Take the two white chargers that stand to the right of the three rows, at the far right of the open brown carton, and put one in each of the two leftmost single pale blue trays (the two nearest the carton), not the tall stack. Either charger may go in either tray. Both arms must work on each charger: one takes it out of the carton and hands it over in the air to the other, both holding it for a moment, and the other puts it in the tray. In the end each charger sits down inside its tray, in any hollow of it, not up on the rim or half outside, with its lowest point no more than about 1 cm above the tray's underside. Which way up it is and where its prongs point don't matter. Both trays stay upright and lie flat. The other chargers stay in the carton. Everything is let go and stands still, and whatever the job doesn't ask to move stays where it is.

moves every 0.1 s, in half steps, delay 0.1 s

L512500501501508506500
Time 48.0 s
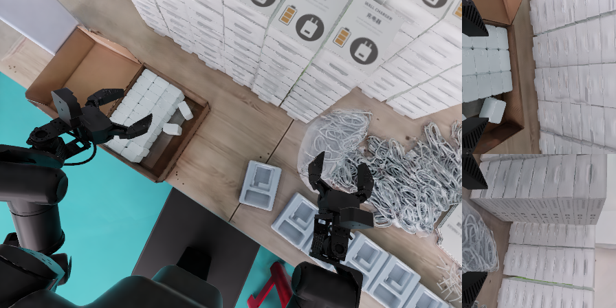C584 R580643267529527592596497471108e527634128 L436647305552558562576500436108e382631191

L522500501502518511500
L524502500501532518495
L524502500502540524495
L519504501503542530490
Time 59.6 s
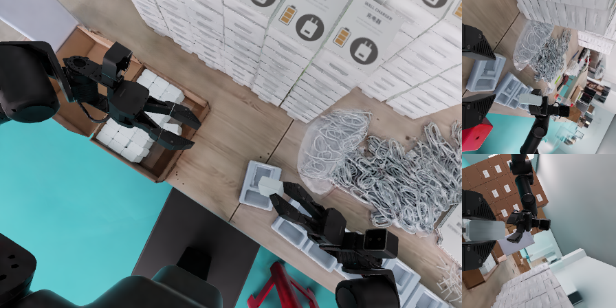C584 R527621239419490558550541576028e561618116 L479620273583542463481458411051e359576249

R537532438489494457490 L448520534523504539500
R537534438489496457490 L450524531522506538500
R537532438489496457490 L452526529522506538500
R536532440489494457490 L454528526522504538500
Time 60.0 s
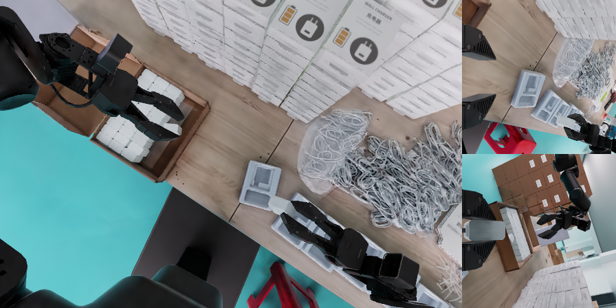C584 R535628227419520555558530576028e566605106 L467627280564570469489468406051e361576251

R538534441489494457490 L455530524522506538500
R538536441489494457490 L459538519522506538500e530530527
R535538441491494459490 L463542517521506540500
R534542446491496459490 L467548511521508540500
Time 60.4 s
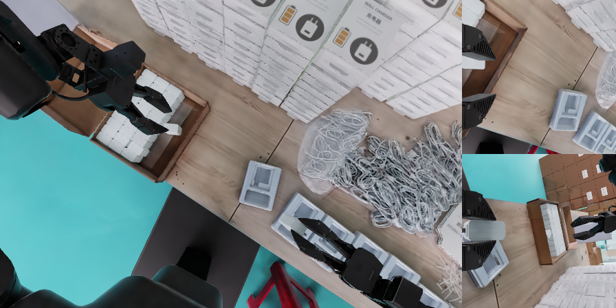C584 R542635215427548549562516577028e565595099 L456635286539590481493482402051e366581256

R532548449489496460490 L473554510521508540500
R526556457489494460490 L480564503518506540500
R523562465488494462490 L485570497518506540500
R514558478493496475490 L492566494512506528500
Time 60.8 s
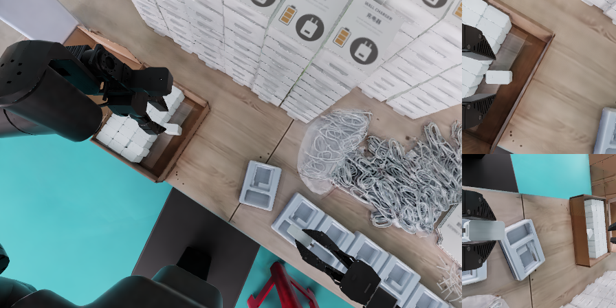C584 R549646206444571542562503578028e562589094 L451646290511599496493497400051e373584263

R505552486497498488490 L496560492504504515500
R501532491 L496534499503500507500
R498512496 L495514496
hold
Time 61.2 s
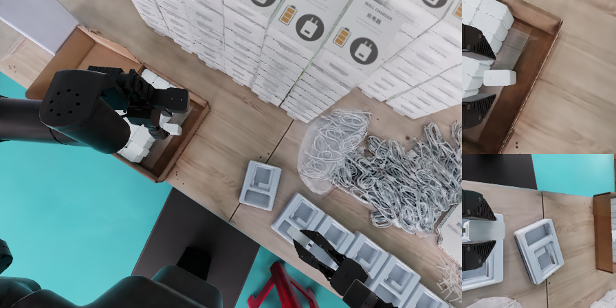C584 R550654204450577540561499579028e562587093 L450655289501600500490500401051e379585266

hold
hold
hold
R498514496 L498520499500498500494
R491526491 L498538499499498502494
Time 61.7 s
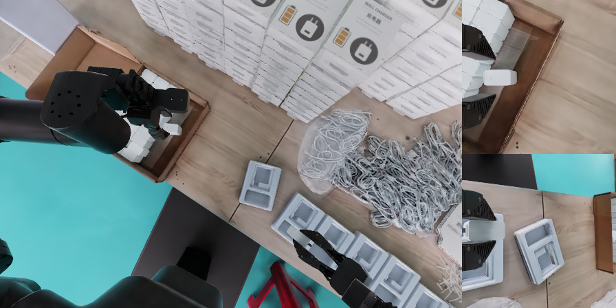C584 R550655204450577540561499579028e562587094 L450656289501600500490501400050e379586266

R490534490498500503490 L498552496496498502495
R492538494 L500556497
R498538499 L498548496
R497534500 L498536496
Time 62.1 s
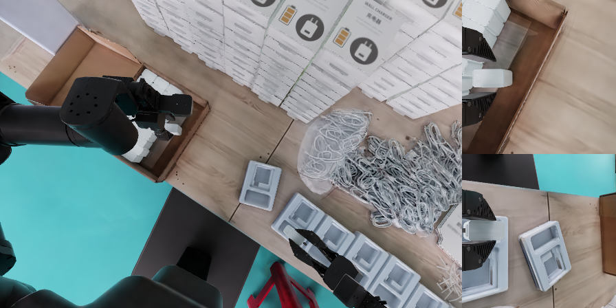C584 R549662203449577539562500579028e562587094 L450666289500600500491500400046e380591265

R500526500 L498518499500500500460
R499520502 L498508499500500500460
R500510503500500500519 L500502500500500500465
R499504502500500500519 L501502498500500500473
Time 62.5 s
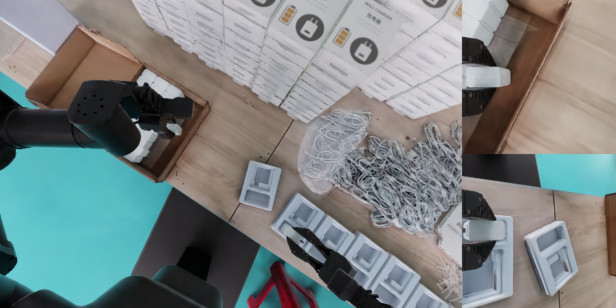C584 R549667203449577539562501579028e564588095 L450669289500600500491500400028e380593264

R502500501500500500516 L501500498500500500473
R502500501500500500507 L500500500500500500473
L498502499
hold
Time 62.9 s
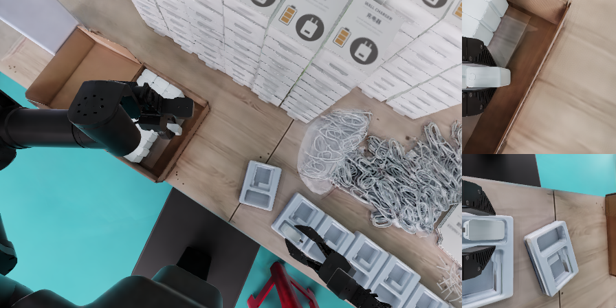C584 R549667203449577539562501579045e564588095 L450669289500600500491500400028e380593264

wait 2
R500478500 L498476499
R500454500 L498452499
R496422509504502508500 L509412504499500492490
R492404514507502515500 L513388502496498485490
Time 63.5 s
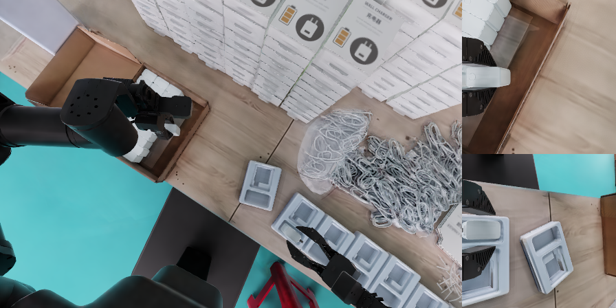C584 R548661203447576539561502579046e563588094 L450663287500600497491497400028e378591264

R492412529508504526500 L524394505491496471490
R487428538511506535500 L530412500485494459490
R485442544512508541500 L534428495480492456490
R478448548512508541500 L539434494480492456490
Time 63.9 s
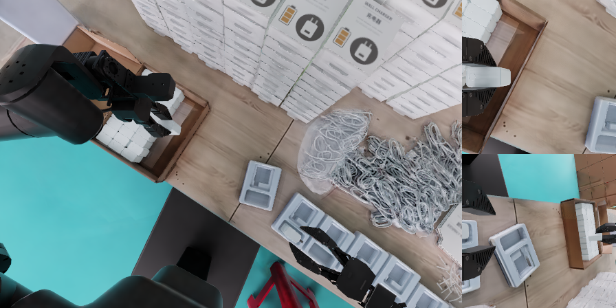C584 R545644208433560545562512577046e562592096 L455644284522597486492488401028e372587261

R474454553512506541500 L547442490480492456490
R473458554511506543500 L551448485480490456490
R472462556511506543500 L556456481479490458490
R469466559511506543500 L557462479479492458490
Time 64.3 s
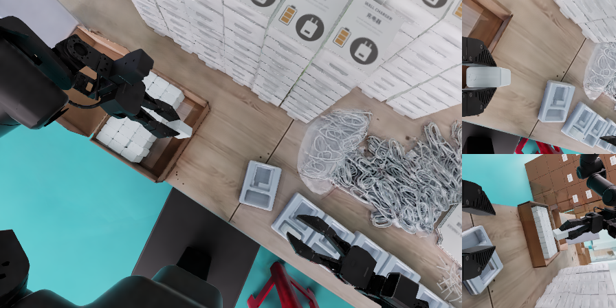C584 R539634219421532552560525576046e563600101 L466633280552581474490475404028e369594254

R468466561511506543500 L559466476477492456490
R468466558513506544500 L559468476477492456490
R468464558513506544500 L560468475477494456490
R467464560511506543500 L559468473477494456490
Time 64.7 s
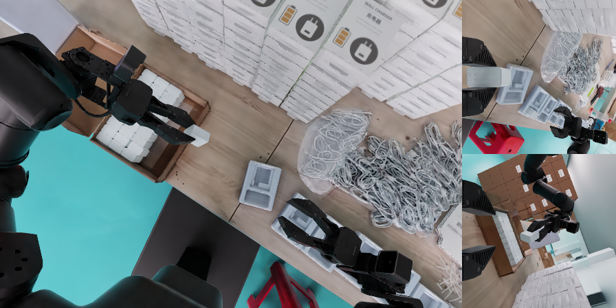C584 R533627230418502557553537576046e562611109 L479626274575556465485463408028e373610246

R467462560511506543500 L559468473477492456490
R467464560513506544500 L559468473477492456490
R468464561513506544500 L559468473476494455490
R468462561511506543500 L559470473475494457490
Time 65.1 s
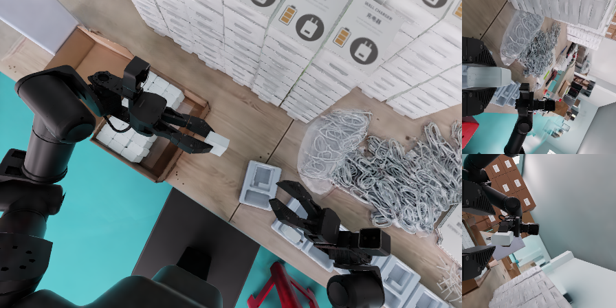C584 R526620242424473559544546577046e555623118 L491619268590523462475455414028e382626235

R471466553507504527500 L562472473476494458490
R472472546504502515500 L563470471478494459490
R486482527503502507500 L557472472484496471490
R494492508 L552476473490498483490
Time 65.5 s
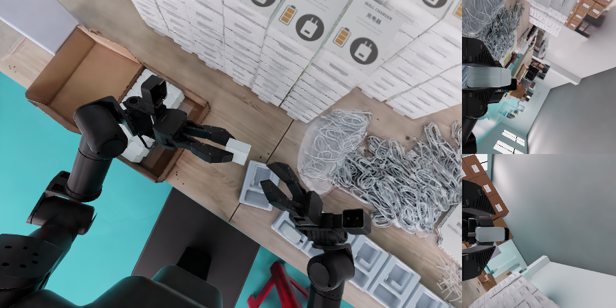C584 R521614252432458559537550578046e548630126 L504613262593491465465451420028e395637222

L528484486496500492490
L507490493
L499494502
L499496502
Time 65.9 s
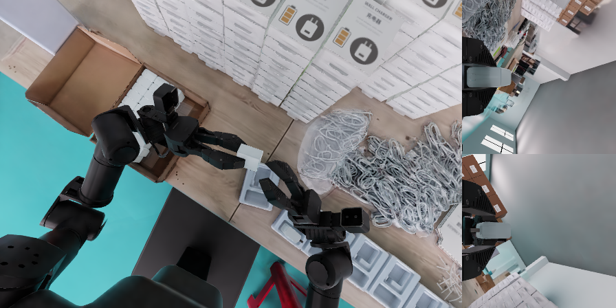C584 R520613252432457559537550578046e547631127 L509611259593485466463450422028e400639219

L499496502
L499496502
L499496502
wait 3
R491494509
R481488516
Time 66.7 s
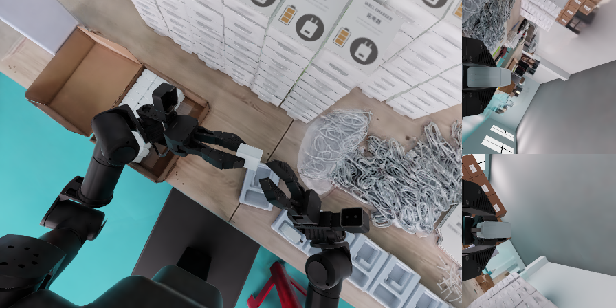C584 R520613253432457560537550578046e547631127 L509610259593485466463450422028e400639219

R471480523
R467478525
R472480522
R478484516
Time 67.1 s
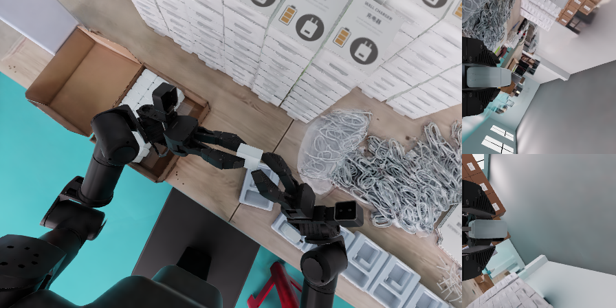C584 R515610257433457560537550578046e546633130 L509610259593485466463450422028e399639219

R489492509501498498460 Le490496507
R494496501501498498460 Le490496507
R498498499498500499464
R500500500498500499473
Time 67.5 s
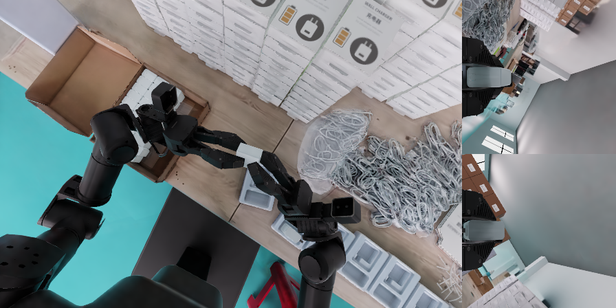C584 R513608258432457560537550578028e545633132 L509610260593485466463450422028e398639220

R500500500500500500473
R500502500500500500473
hold
hold
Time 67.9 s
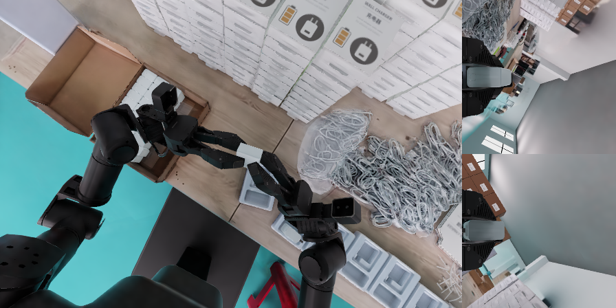C584 R513608258432457560537550578028e545633132 L509610259593485466463450422028e398639220

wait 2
L500500500500500500525
L499500502500500500525
L479500512500500500522
L456500523500500500509
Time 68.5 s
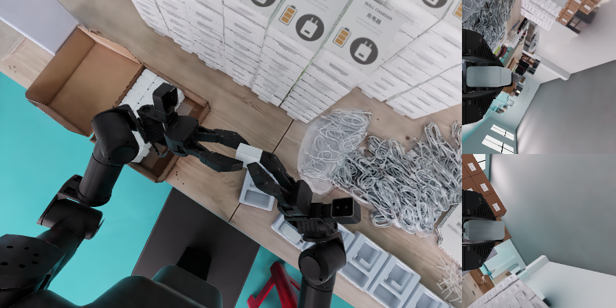C584 R513609258432458560537550578028e545633132 L508610259592485465462450422046e397638220

R516510485501498498490 L441502534502498501521
R531522471501498496490 L433502538500498500519
R537538463496494478490 L429502540500496500536
R531542458495488462490 L427502539499496502528
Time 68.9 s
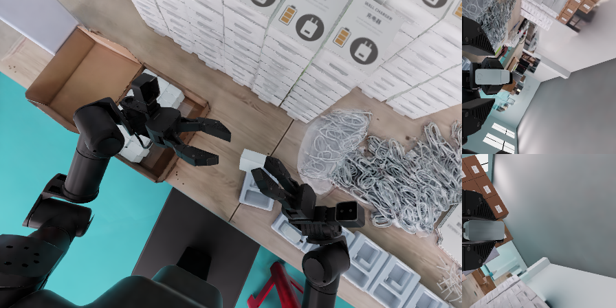C584 R516611254429460558537549579028e548631130 L497610265592484465462450422068e391636222

R522540459500486453490 L435500535500498500535
R514540461500484453490 L444502533502498501524
R510538463497484453490 L468502521502498501515
R508538461498484452490 L489500509500498500506
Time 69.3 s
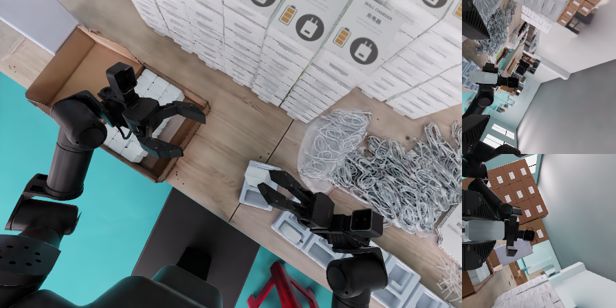C584 R520620246415486550543537582028e562624126 L485610271593485465463450422105e386633223

R504540461498482452490
R503542462497482453490
R504540464498484454490
R504542464500484453490
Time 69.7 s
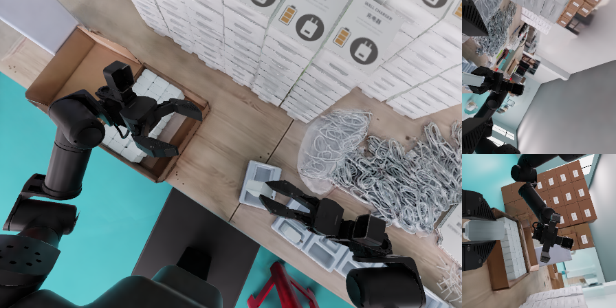C584 R520629239410517540543524587028e574614125 L484610271593485465463450422108e385632223

R505544466498482452490
R504544471497482453490
R505546476497482453490
R505548476498482454490
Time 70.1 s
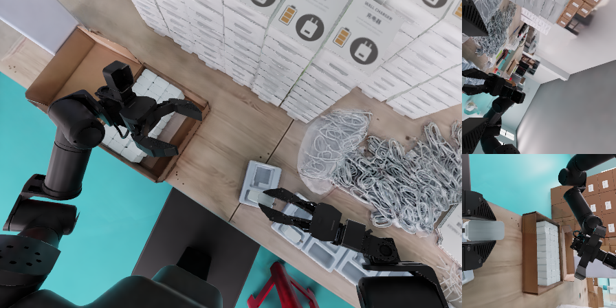C584 R522639233417548529538512592028e583604126 L484610271593485466463450422108e385632223

R506548482498482454490
R505550486498482454490
R506546492500486466490
R505542496501490478490
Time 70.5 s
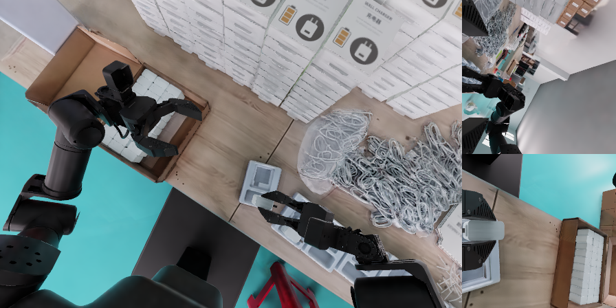C584 R523650229434572519530502595028e590597132 L484610271593485466463450422108e385632223

R504526498500496490490
R501506498
hold
hold
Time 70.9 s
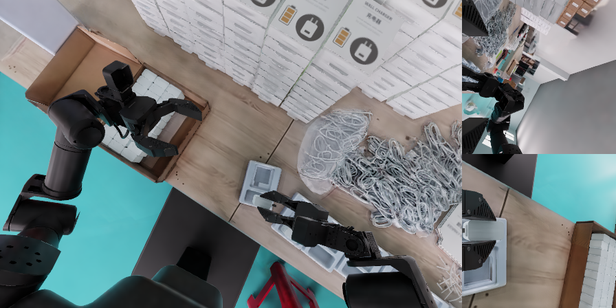C584 R524654229438577517527500596028e591597135 L484610271593485466463450422108e385632223

hold
R495512504
R486522505
R485532504
R490538503
R494540501
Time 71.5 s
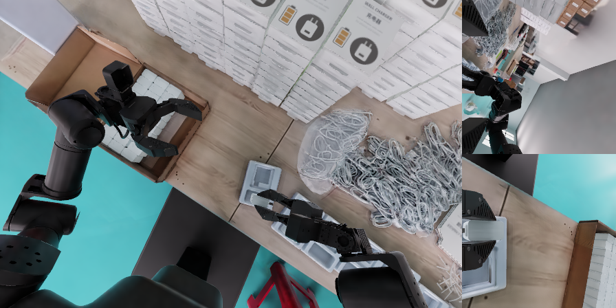C584 R522659230439577517527500596028e590600135 L484610271593485466463450422108e385632223

R496538499
R498528499
R498522499
R498514499499500502519
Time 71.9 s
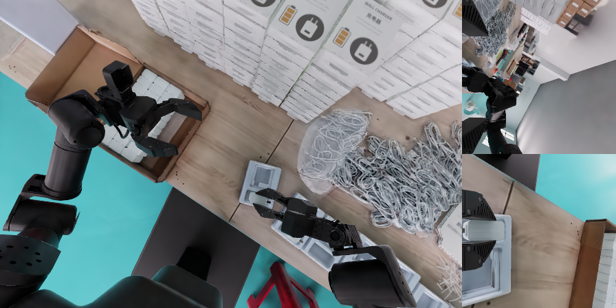C584 R522665230439577517527500596028e588603136 L484610271593485466463450422108e385632223

R497508498499500502519
R498502499500500500516
R498502499500500500507
hold
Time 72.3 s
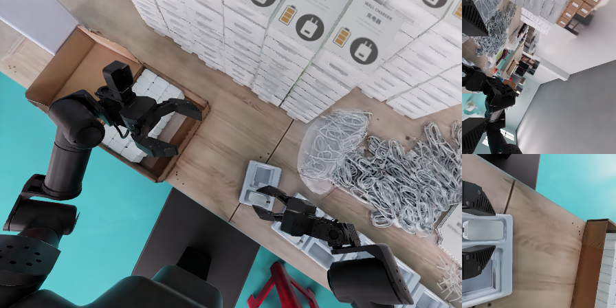C584 R522667230438577517527500596044e588603136 L484610271593485466463450422108e385632223

hold
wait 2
R501480498
R501460498
R516438499501500498526
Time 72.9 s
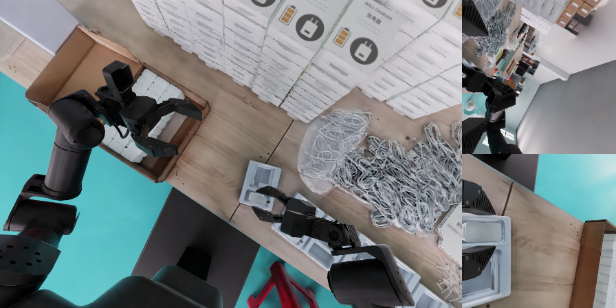C584 R521664229438576517527500596046e588602135 L484610271593485466463450422108e385632223

R526426494501500498526
R542426493501500498540
R549430491500500497530
R546444491501500496533
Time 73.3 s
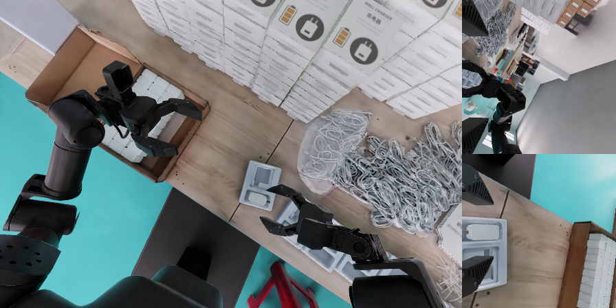C584 R526650228437576517527501596080e592594133 L484610271593485466463450422108e385632223

R537456493502500497521
R520478492500500500512
R508494496500500500505
hold
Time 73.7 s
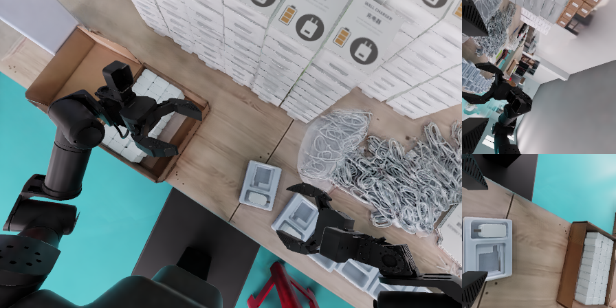C584 R532643227438577518527500596107e594587130 L484610271593485466463450422108e385632223

hold
hold
hold
hold
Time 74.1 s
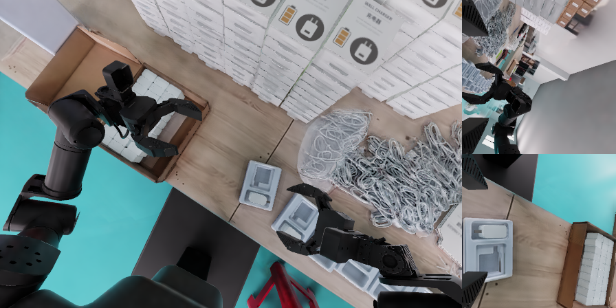C584 R532643227438577518527500596108e594587130 L484610271593485466463450422108e385632223

hold
hold
hold
hold
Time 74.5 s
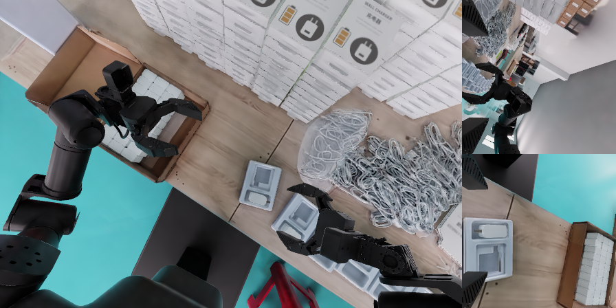C584 R532643227438577518527500596108e594587130 L484610271593485466463450422108e385632223

hold
hold
hold
hold
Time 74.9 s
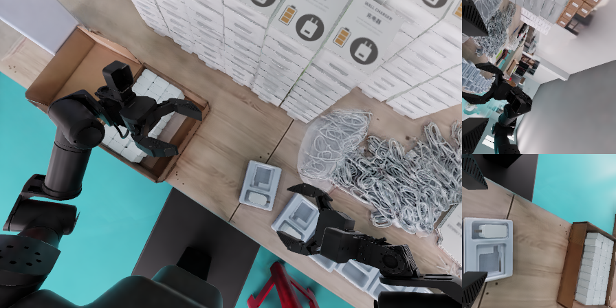C584 R532643227438577518527500596108e594587130 L484610271593485466463450422108e385632223

hold
hold
hold
hold
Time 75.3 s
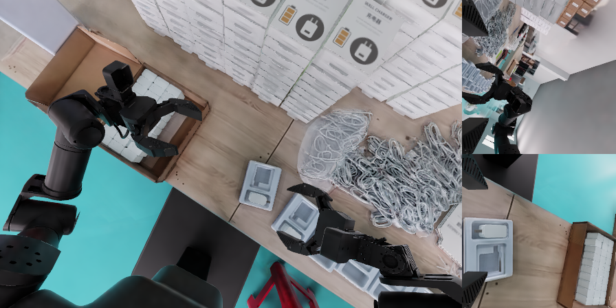C584 R532643227438577518527500596108e594587130 L484610271593485466463450422108e385632223

done
